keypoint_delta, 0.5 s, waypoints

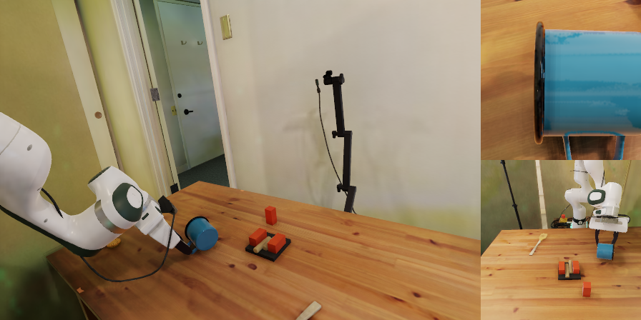R -243 472 702, 42 87 27, 55 0 -84, 69. Camera 506, -4 29 96, 99 13 0

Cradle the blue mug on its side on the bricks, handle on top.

R513517511519499472482499529
